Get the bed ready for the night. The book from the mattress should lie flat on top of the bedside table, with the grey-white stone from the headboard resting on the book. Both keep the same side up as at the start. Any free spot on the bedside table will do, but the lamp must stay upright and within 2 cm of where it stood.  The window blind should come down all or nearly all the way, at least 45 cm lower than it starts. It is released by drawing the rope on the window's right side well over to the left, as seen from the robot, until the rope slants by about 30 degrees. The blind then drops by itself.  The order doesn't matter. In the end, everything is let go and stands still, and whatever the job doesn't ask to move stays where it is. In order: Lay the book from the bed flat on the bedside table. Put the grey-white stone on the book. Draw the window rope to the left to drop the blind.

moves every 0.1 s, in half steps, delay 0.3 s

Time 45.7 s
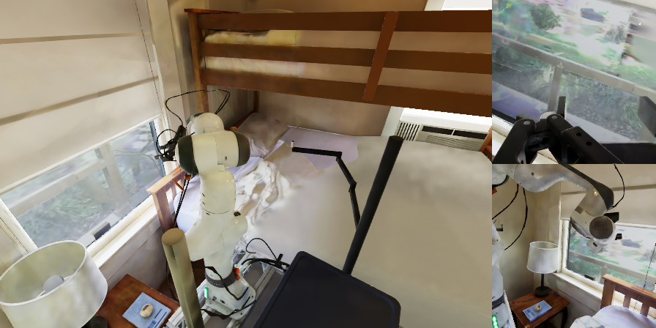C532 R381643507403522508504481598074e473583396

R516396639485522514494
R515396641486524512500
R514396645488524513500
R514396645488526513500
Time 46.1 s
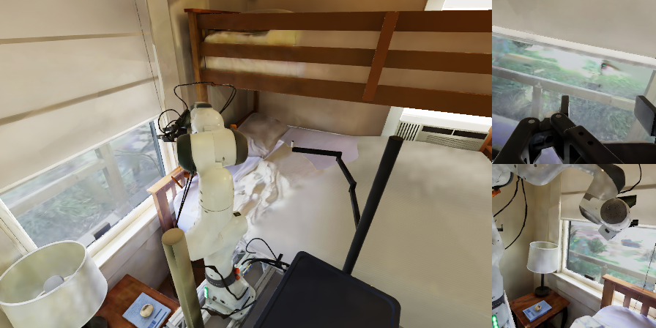C532 R384623524402512518517486598069e472583399

R514396646488526513495
R514398646486524512495
R501418634489520509492
R486438621489516507500
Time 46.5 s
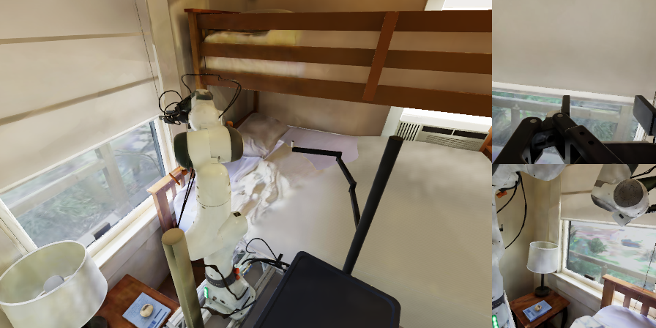C532 R386602544405503532532492595065e467585406

R468468603491512503493
R454488588491508501500
R444502575492506500493
R438508567494504500500
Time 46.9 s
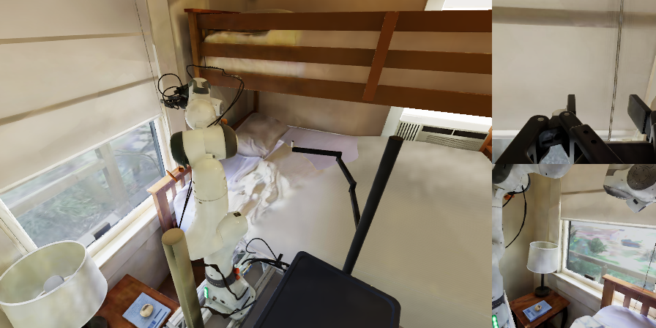C532 R386589557408499539539497592057e463587413

R437510562494502498493
R440510559494502498500
R459510550494504498500
R479510542494504498500
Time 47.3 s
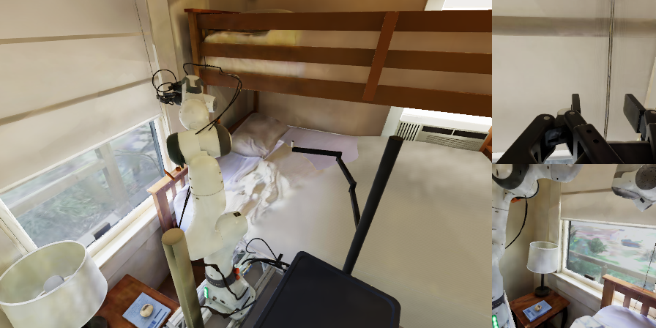C532 R378587564409499541541498591049e458590420

R494510534494504500460
R504510528496502501460
R507510525496502501460
R508512523496502499468
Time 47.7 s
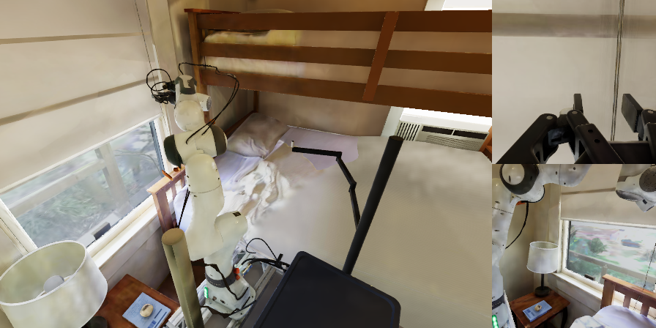C532 R371587568409499541541498591042e454593425

R508512521494502498478
R508514521494502498488
R508514521494502498495
R508514521494502498495
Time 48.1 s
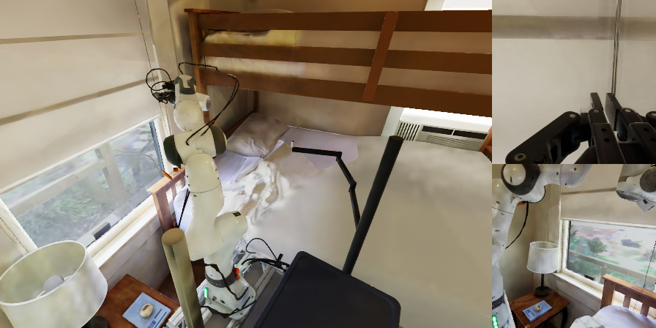C532 R370587568409499541541498591009e453594425

R508514521494502498495
R508514521
R508514521
R507514517
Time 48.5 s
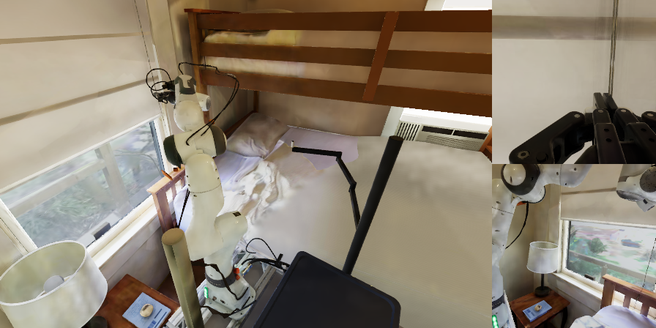C532 R370587568409499541541498591005e453594425

R507514512
R509514511
R509514511
R509514511
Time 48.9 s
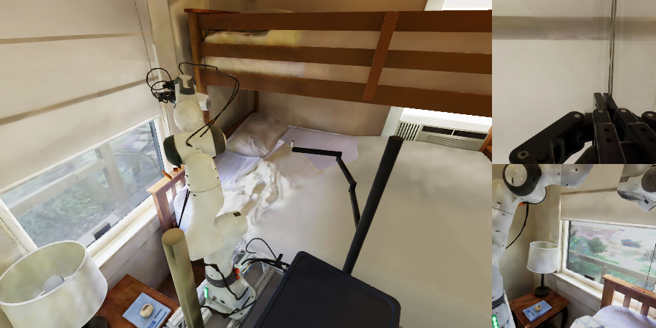C532 R370587569409499541541499591005e453595426

R511514512
R512514510
R512514510
R512514510
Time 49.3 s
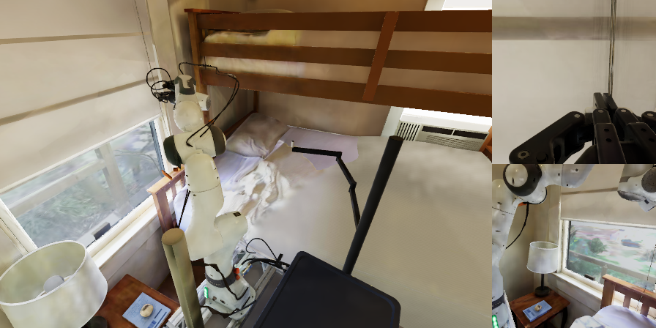C532 R370587569409499541541500591005e453595426

R512514510
R502512480492502500495
R495508448487502502495
R481504400477502506495
R468500352472500510495
R460490316467500511495
R460482297467498513495
R462470290467498513495
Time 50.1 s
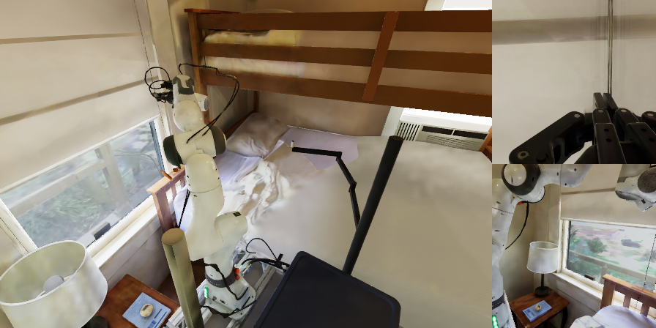C532 R367587564409499542542507590006e454592421

R466460291468498515495
R469448296468498515495
R471440301470498516495
R475430310470498516495
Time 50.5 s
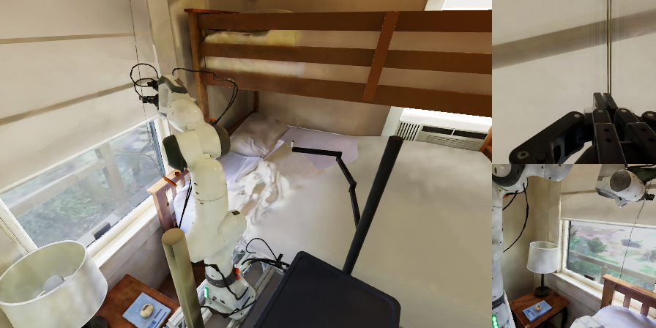C532 R357584540410500543541526587006e460586406

R478426320473498515495
R488432348478498512495
R494440375482500511495
R508460419489500507495
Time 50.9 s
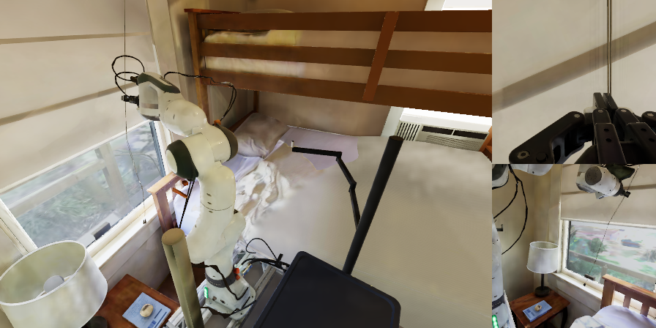C532 R348576515409501543539543581006e467583394

R516478455
R532504506505500497495
R541522542512500493495
R554542583522500490495
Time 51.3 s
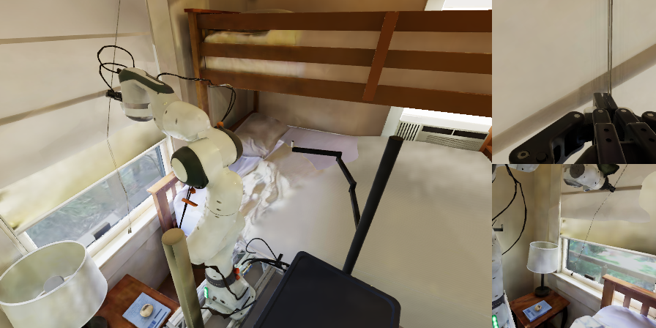C532 R344570501409500542536552578006e471583388

R560554612529498486495
R563556635534496485495
R559554642535496488495
R552546646535496488495
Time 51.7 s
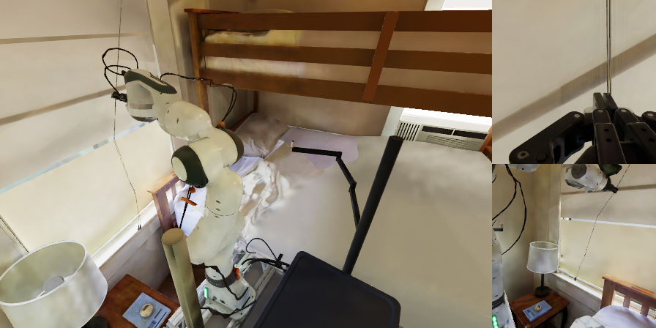C532 R350575510410501544540545580006e471583390

R545540646535494488495
R542534649535494488495
R539530652535494488495
R537524652535494488495
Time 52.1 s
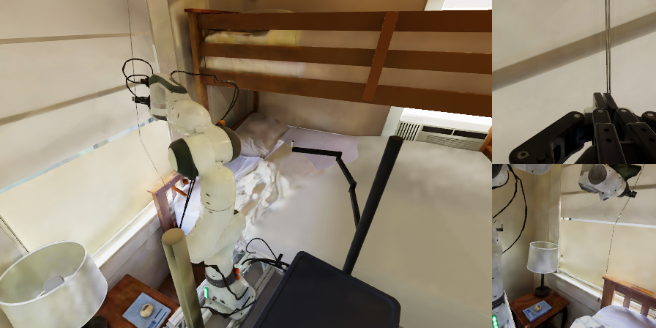C532 R360582530410502544543531585006e467583398

R535520651535494488495
R527516632531494489495
R518514612526494489495
R504514570519494493540
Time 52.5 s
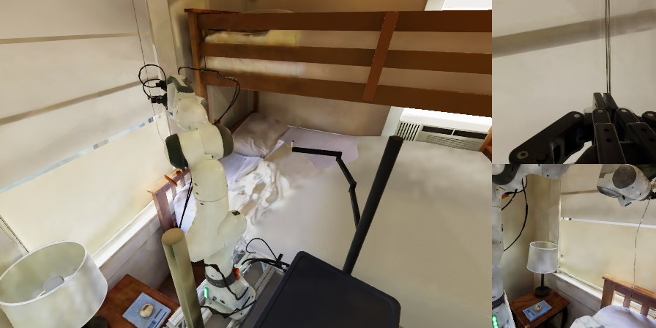C532 R371587556410501544544512589006e459588413

R493514537512494495540
R493512517507496496540
R497502503507496498540
R522492484508496500540
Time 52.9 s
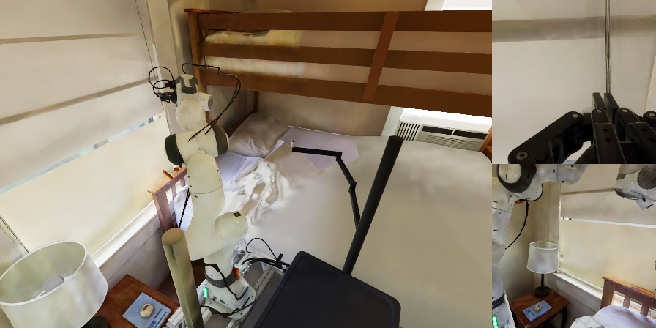C532 R374588569410501544544503590017e455593424

R546488466508494500540
R578488449508494500540
R604490427506492500533
R603494417506492500524
